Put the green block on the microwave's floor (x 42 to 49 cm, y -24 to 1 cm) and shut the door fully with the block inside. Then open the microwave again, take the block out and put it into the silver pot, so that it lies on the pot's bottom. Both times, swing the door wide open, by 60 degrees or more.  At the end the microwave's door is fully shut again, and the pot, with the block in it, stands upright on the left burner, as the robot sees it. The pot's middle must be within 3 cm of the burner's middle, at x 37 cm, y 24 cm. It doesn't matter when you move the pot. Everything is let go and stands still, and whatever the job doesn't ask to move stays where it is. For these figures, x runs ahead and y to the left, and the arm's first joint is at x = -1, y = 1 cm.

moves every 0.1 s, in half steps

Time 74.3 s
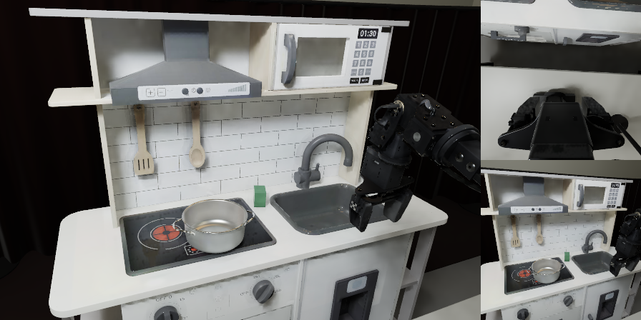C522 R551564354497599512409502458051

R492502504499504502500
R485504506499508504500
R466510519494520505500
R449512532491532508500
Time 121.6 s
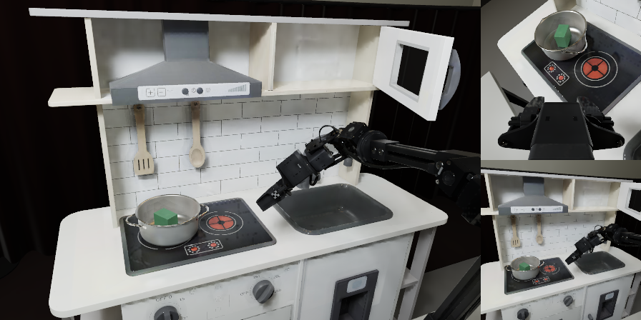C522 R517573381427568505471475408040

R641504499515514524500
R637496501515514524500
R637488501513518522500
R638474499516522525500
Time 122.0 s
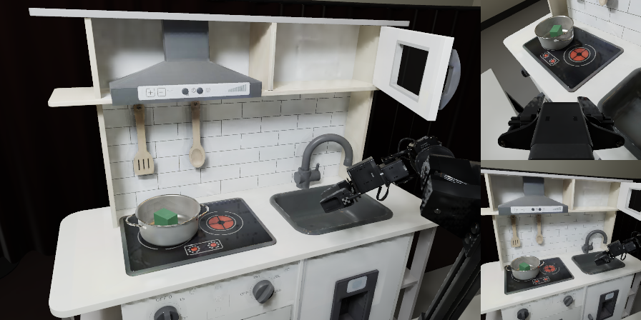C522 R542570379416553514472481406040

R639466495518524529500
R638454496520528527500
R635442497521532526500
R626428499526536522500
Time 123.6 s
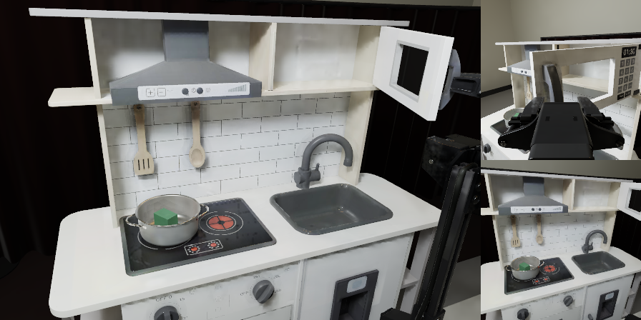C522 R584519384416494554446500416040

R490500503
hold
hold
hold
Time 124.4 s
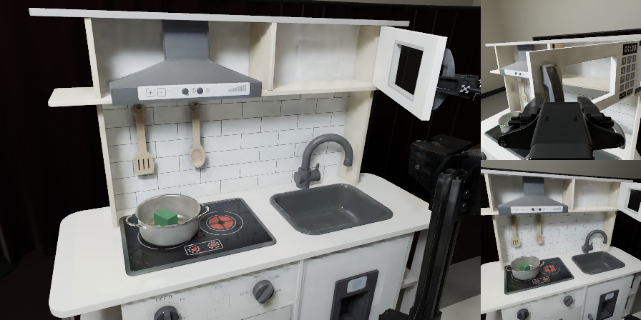C522 R577519386421496561439497421040

R389492511496520489500
R373492519494524488500
R373492529496518489500
R379492534497514490500
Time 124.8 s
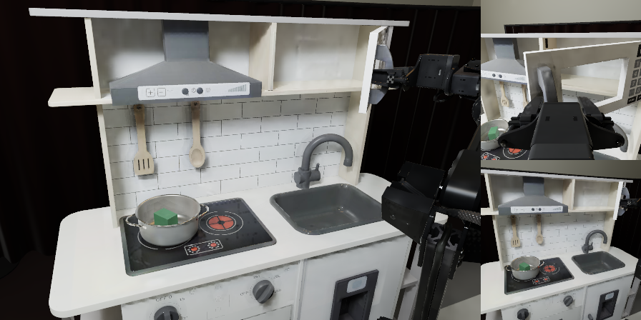C522 R557518393436504577423500436040

R390494540495512494500
R399494544494510495500
R400496557492510494500
R401494568492512494500
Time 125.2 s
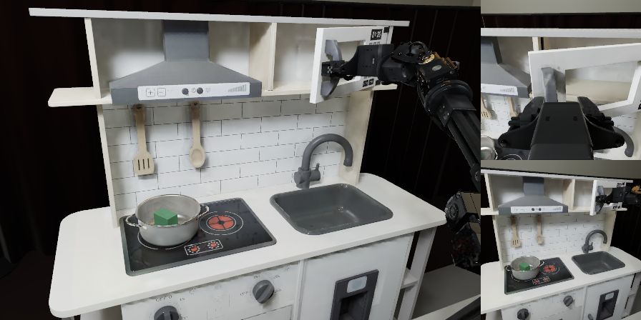C522 R540517403451511587413500451040

R405496576494510495500
R416504582492508494500
R435506574491508496500
R450508567492508497500
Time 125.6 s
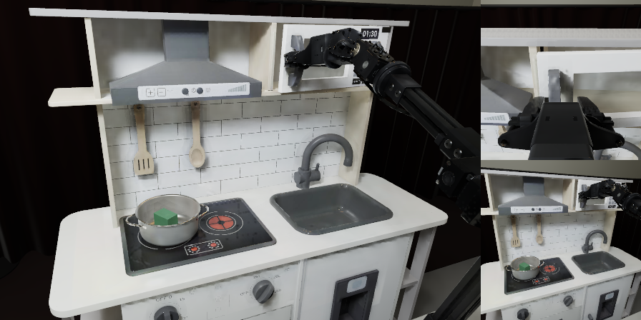C522 R528516417461516591408500461040

R468508549494506498500
R480506533
R490506517
R496504509
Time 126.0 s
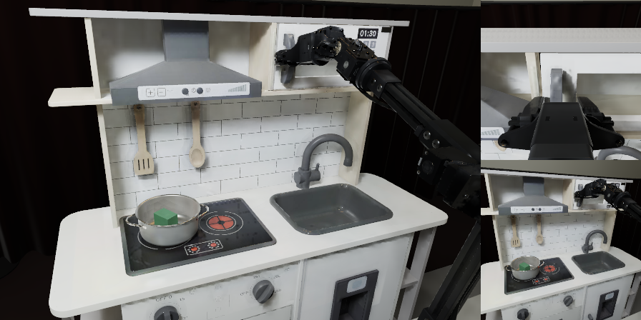C522 R525516422463518591407500462040

R496504509
R496504509
R496504509
R496504509
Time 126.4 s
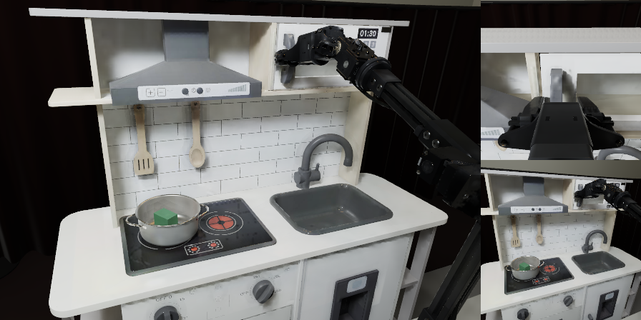C522 R525516422463519591407500462040

R495504506
R496502505
R496500505
R498502506
R498502506
R496504505
R496502505
R498502506
R498502506
R498504506
R498502506
R501500496
R505500486
R515492464500502500506
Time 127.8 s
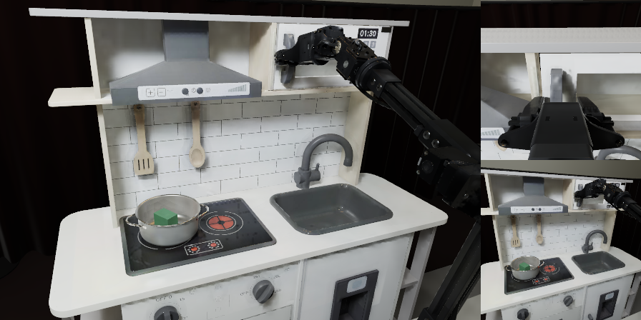C522 R525516422463519591407500463041

R523484440502502501506
R520488443500500500509
R519482452503500500506
R513494472
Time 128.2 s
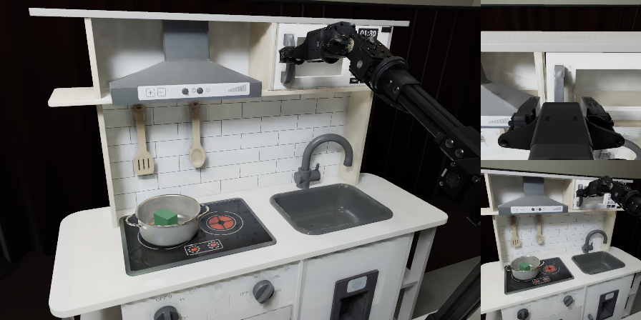C522 R528514414464517592407501463050

R508500486
R507500490
R507500490
R506500492
R507500490
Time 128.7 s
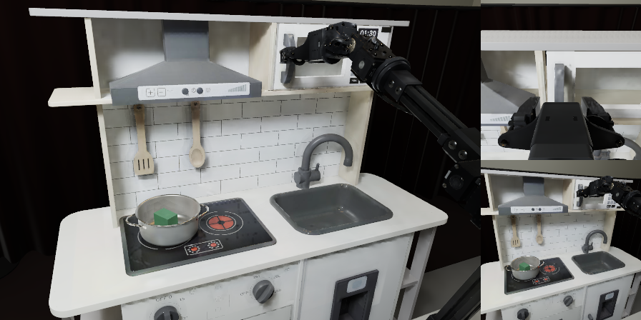C522 R528514413463517591407501463050

R505498494
R502498497
hold
hold
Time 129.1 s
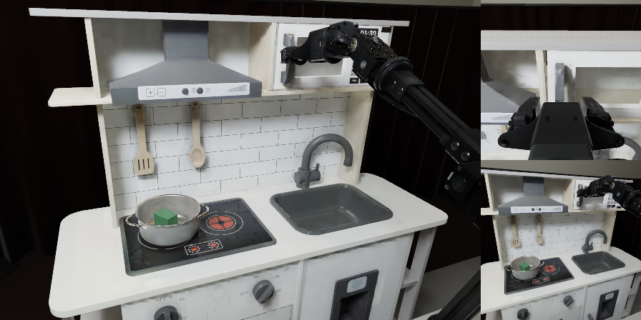C522 R528514413463517591407501463050

hold
hold
hold
hold
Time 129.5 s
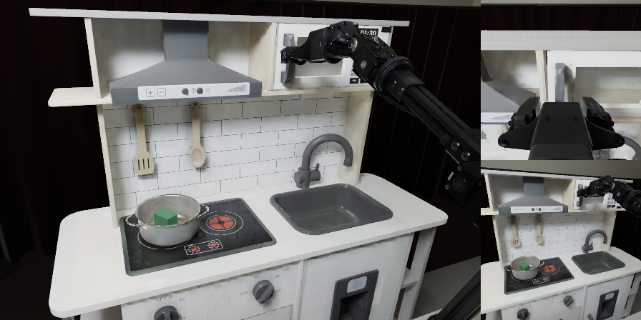C522 R528514413463518591407500463050

hold
hold
hold
hold
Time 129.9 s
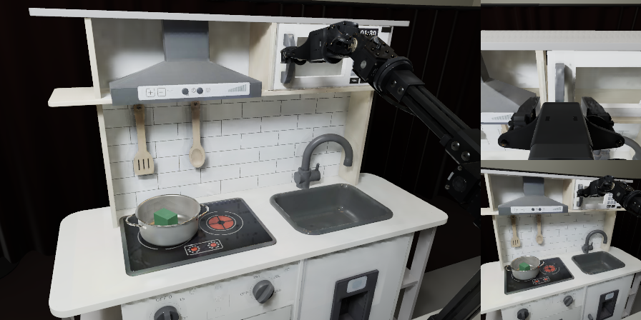C522 R528514413463518591407500463050

hold
hold
hold
hold
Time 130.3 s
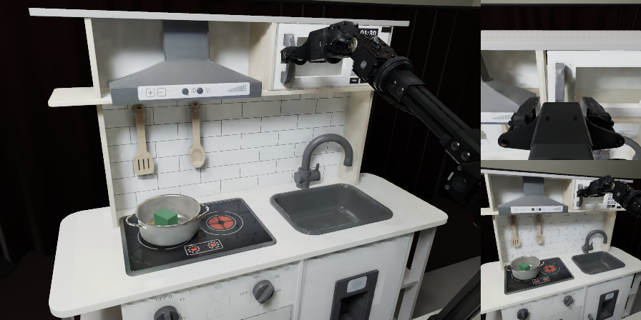C522 R528514413463518591407500463050

done
